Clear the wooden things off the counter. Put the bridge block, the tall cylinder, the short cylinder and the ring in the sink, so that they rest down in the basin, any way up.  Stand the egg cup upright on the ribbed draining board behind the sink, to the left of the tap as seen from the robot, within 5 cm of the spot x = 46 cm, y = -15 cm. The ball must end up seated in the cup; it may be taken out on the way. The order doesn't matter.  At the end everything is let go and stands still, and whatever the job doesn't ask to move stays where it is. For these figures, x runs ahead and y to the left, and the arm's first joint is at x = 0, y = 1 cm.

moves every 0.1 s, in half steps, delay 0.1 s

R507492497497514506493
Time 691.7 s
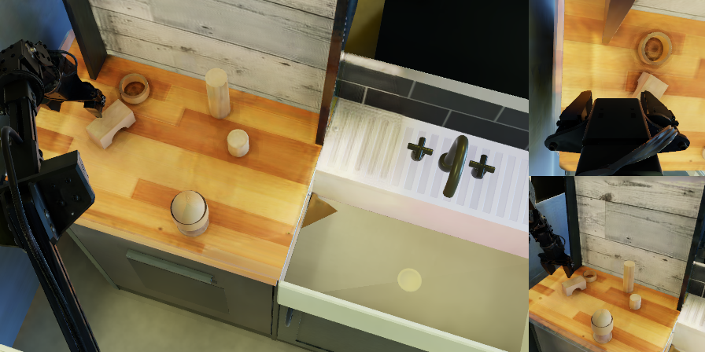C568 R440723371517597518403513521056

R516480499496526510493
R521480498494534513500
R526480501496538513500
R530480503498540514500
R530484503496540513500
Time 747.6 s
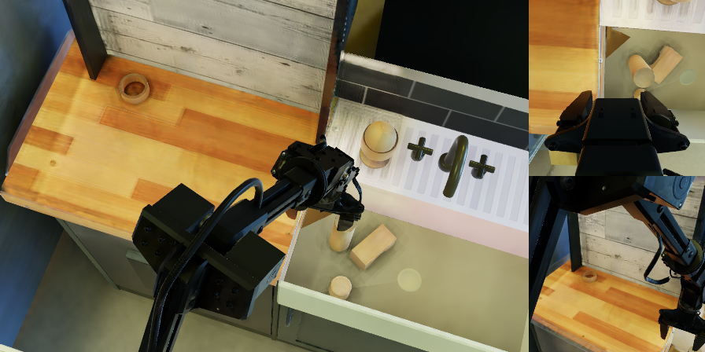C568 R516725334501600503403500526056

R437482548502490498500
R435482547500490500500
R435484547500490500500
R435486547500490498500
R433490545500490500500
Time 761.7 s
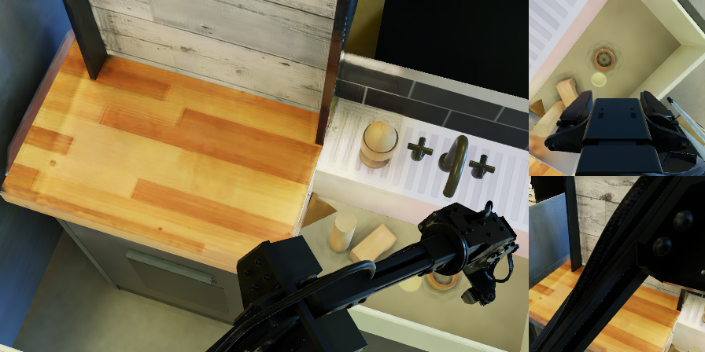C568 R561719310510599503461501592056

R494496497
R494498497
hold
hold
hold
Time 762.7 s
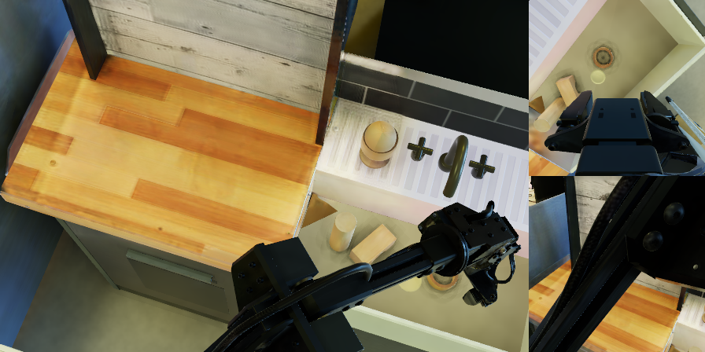C568 R560719310510600503460501592056

hold
hold
hold
hold
hold
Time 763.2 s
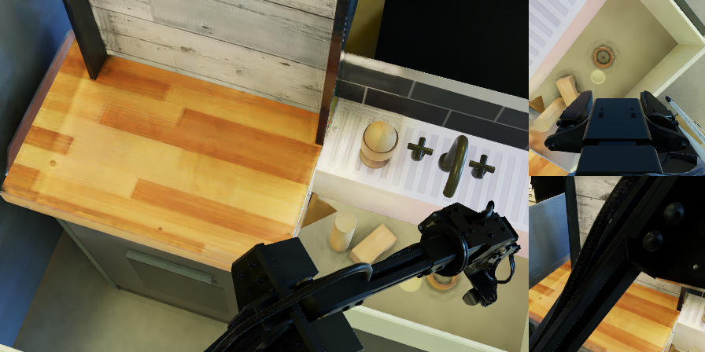C568 R560719310509600503460501592056

hold
hold
hold
hold
hold
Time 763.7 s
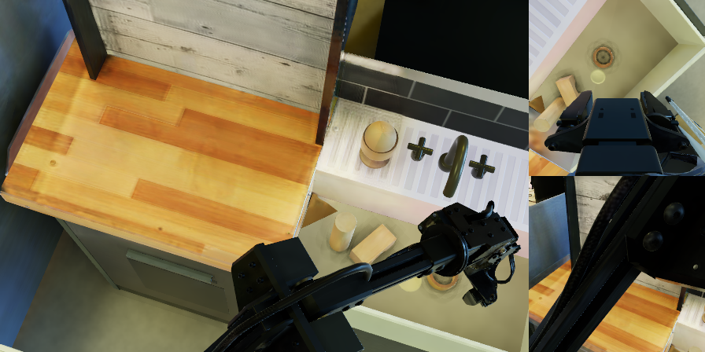C568 R560719310509600503460501592056

done
